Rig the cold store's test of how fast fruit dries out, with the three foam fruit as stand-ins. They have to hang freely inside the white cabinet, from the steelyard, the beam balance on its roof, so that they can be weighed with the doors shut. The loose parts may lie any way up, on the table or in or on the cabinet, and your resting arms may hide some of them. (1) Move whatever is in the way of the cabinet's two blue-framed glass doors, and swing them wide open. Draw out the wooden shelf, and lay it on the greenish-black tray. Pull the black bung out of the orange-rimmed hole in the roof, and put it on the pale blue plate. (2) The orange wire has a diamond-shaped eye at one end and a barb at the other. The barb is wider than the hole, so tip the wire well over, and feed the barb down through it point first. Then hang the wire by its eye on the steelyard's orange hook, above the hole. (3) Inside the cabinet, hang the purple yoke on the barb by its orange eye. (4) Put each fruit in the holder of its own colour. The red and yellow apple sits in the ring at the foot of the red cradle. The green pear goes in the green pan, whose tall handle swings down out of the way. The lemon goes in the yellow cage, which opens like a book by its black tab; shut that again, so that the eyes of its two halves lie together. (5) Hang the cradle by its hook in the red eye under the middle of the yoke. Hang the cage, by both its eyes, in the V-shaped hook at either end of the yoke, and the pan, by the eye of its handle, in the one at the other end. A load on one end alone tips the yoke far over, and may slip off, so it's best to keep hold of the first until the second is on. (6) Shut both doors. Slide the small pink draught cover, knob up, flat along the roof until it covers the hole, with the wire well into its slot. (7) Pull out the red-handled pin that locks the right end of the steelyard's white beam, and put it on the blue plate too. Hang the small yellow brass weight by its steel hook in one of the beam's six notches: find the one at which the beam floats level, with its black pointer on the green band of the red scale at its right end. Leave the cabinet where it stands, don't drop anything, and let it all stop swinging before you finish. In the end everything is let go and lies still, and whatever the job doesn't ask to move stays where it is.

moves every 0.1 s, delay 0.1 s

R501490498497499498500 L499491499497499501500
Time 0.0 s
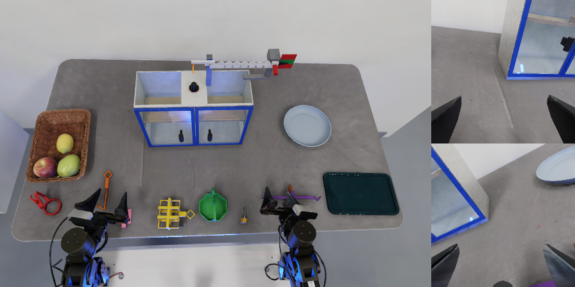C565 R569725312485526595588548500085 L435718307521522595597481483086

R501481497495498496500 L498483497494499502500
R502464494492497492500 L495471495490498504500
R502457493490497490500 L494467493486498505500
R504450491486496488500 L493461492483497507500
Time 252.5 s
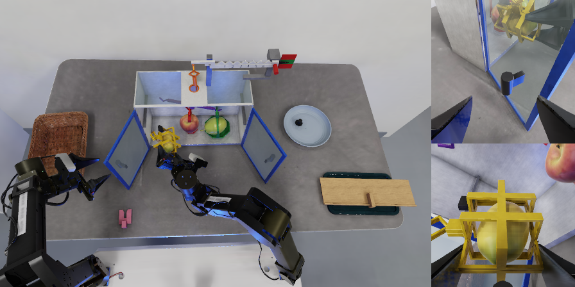C565 R474720347452514587545589510070 L428710324566552555565498424064

R493484525496507523490
R494487524497505520490
R493489522498503518490
R494491518499502515490
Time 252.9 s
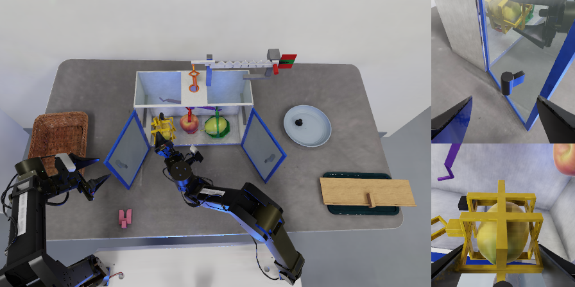C565 R470715356457507590519598502070 L428710324566552555565498424064

R494493515499501513490
R495494511499500509490
R495495508499500507490
R497497506500500504490
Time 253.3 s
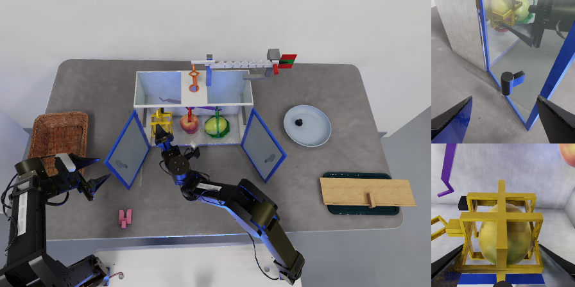C565 R468713360458503591505600499070 L428710324566552555565498424064

R498499504
R498500503
R498499502
R499499502
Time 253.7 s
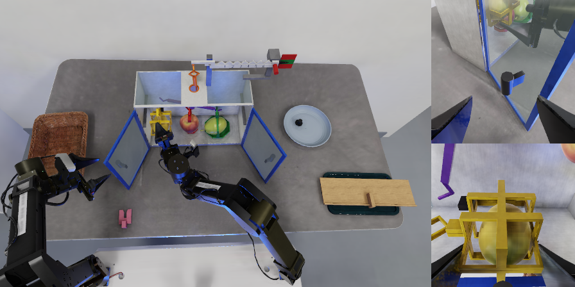C565 R468713361458502591502600499070 L428710324566552555565498424064

R499499502
R499499502
R499499501
R499499501
R499499502
R499499502
R499499501
R499499501
R499499501
R499499502
R498497509
R497495516
R498498513
R498500511
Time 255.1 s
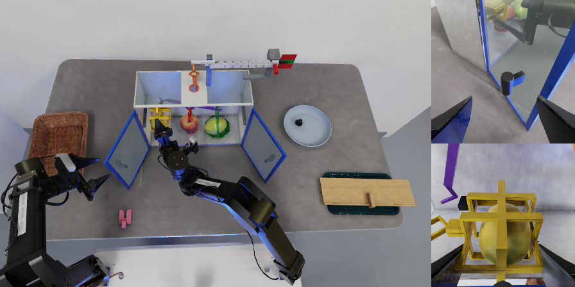C565 R467711365458501591501600499070 L428710324566552555565498424064

R496500511
R497499512
R499500509
R498501507
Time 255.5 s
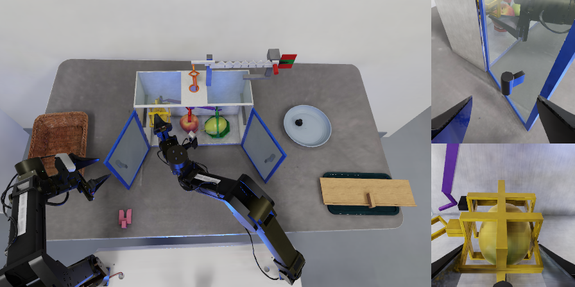C565 R467710368458501591501600499070 L428710324566552555565498424064

R497500507
R498500508
R499500509
R498499509
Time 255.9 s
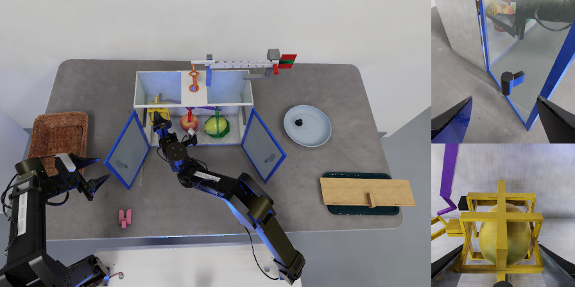C565 R466710371458501591501600499070 L428710324566552555565498424064

R498500506
R498501503
R499502502
R499502501
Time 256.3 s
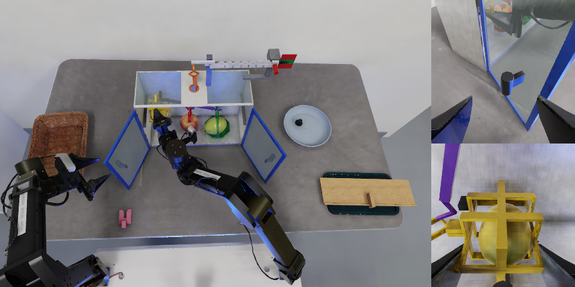C565 R466709372458502591502600499070 L428710324566552555565498424064

hold
R499501501
R499501501
R499501501
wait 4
R503501502
R505502504
R508504504
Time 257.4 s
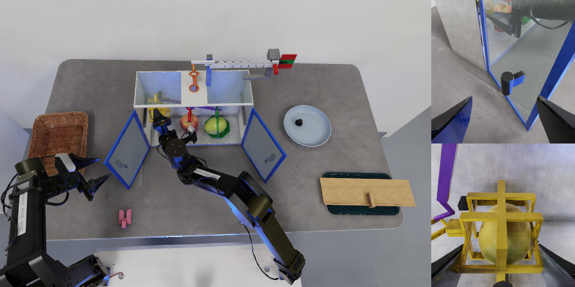C565 R466709373458502591502600499070 L428710324566552555565498424064

R508506501
R507510499
R506510499
R504511499
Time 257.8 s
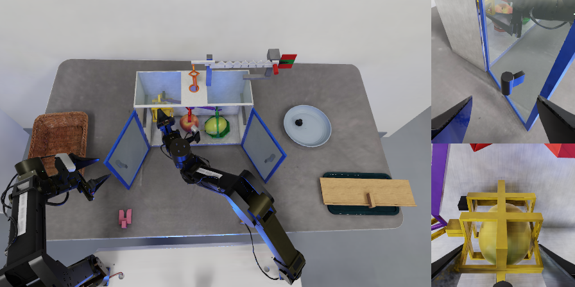C565 R469712374458502591502600499070 L428710324566552555565498424064

R502513499
R502515499
R503516499
R505517499
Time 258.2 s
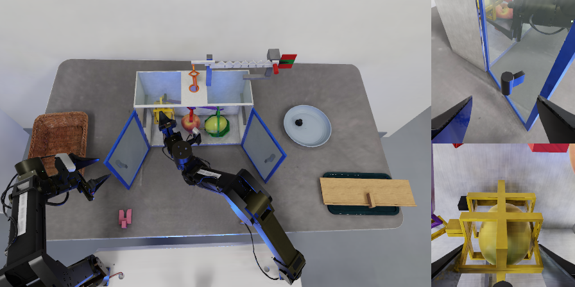C565 R469716374458501591502600499070 L428710324566552555565498424064

R506517499
R505516499
R504514499
R504512499
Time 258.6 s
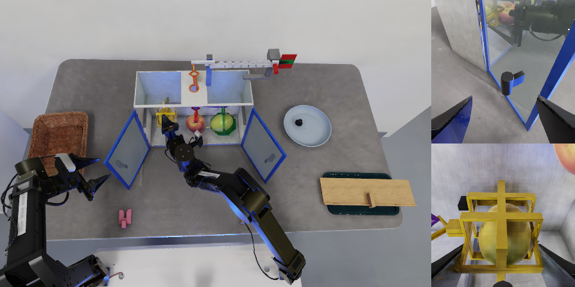C565 R471721374458501591502600499070 L428710324566552555565498424064

R503509499
R503509499
R503510498
R504512499
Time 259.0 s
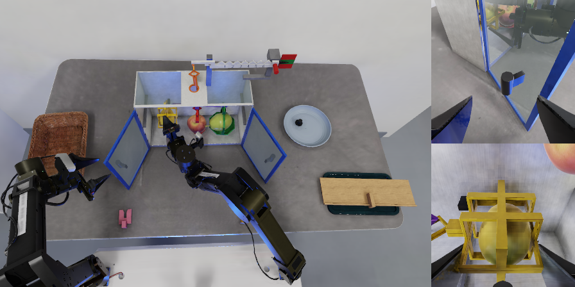C565 R472723374458501591501600500070 L428710324566552555565498424064

R504512499
R503509499
R502506499
R501505499
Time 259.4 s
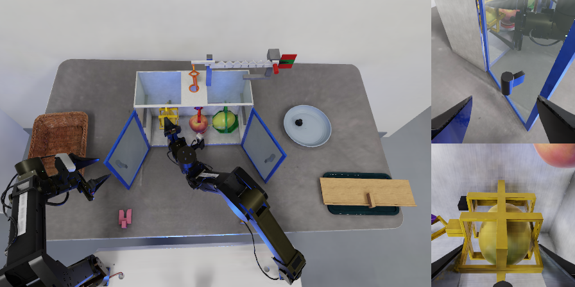C565 R472725374458501591501600500070 L428710324566552555565498424064

R501505499
R501505499
R501504499
R501504499
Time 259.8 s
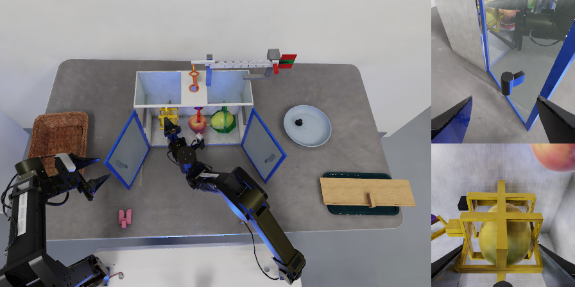C565 R472725374458501591501600500070 L428710324566552555565498424064

R501504499
R501504499
R501504499
R501503499
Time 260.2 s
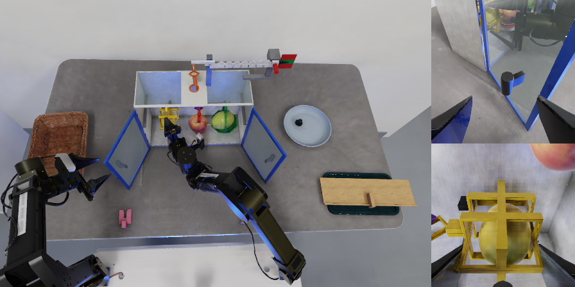C565 R472726374458501591501600499070 L428710324566552555565498424064

R501502499
hold
hold
hold
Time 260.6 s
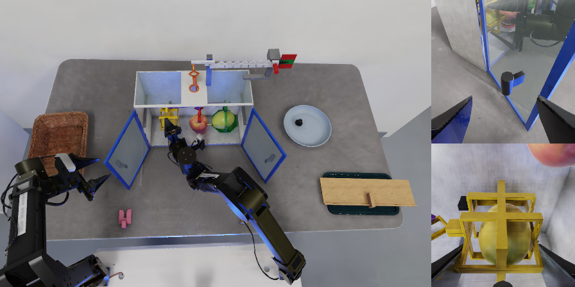C565 R473727374458502591502600499070 L428710324566552555565498424064

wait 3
R503499500
R505498500
R508497501
R508493502
R506494501
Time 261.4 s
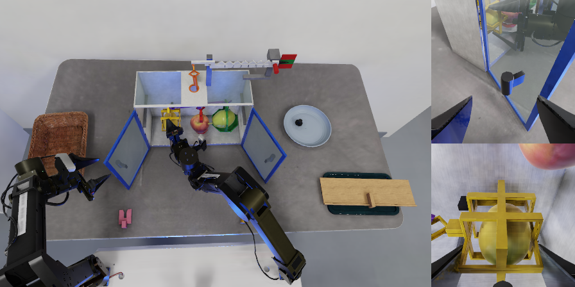C565 R474728373457503590503600498070 L428710324566552555565498424064

R507493502
R509492502
R508492503
R506492503501502502490
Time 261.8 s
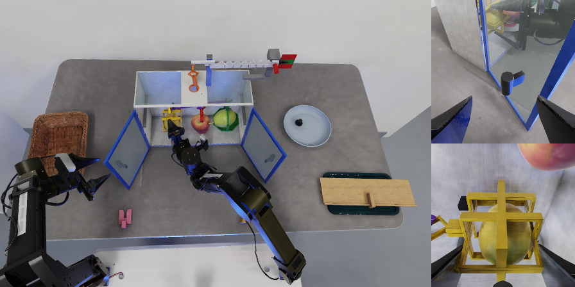C565 R476727373456503590503600498070 L428710324566552555565498424064

R503494501
R502495501
R502495501
R502495501
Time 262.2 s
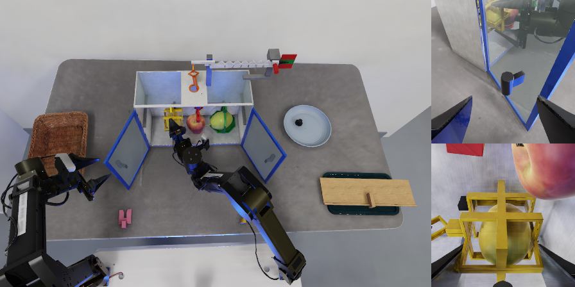C565 R477727374457503590503600498070 L428710324566552555565498424064

R502495501
R502495501
R502495501
R501496502
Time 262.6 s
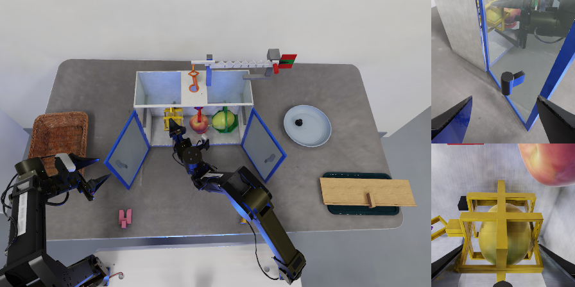C565 R477726374457503590502600498070 L428710324566552555565498424064

R501497502
R501498501
R502498501
R501498501
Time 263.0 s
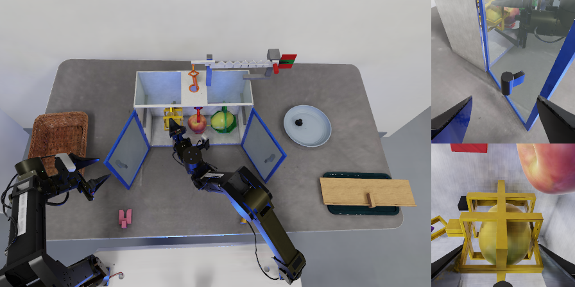C565 R477726374457502590502600498070 L428710324566552555565498424064

R501498501
R501499501
R501498501
R501498501
R501498501
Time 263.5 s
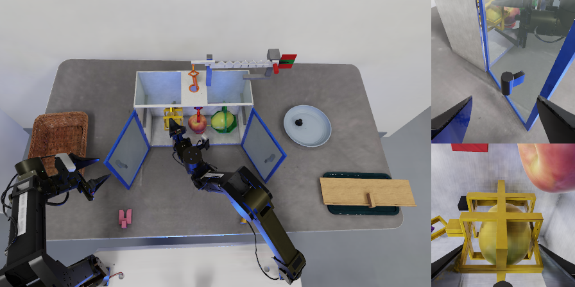C565 R477726374457502590502600498070 L428710324566552555565498424064

R501498501
R498498501
R496497501
R493497501
R492499500
R491501499
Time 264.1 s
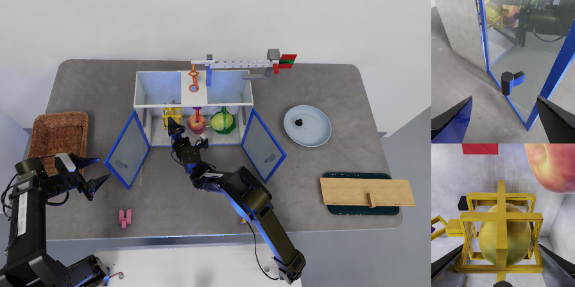C565 R476724374458501591501600499070 L428710324566552555565498424064

R490503499
R492505499
R495505499
R497505500
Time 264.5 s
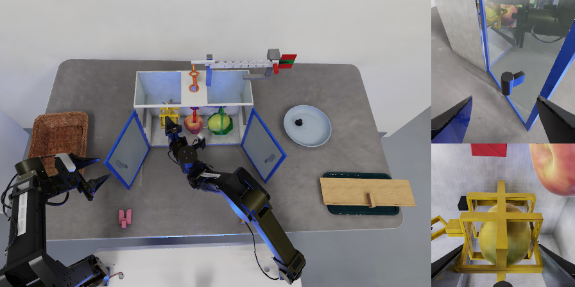C565 R473723374458501591501600499070 L428710324566552555565498424064

R497505500
R497504499
R497505499
R497505499
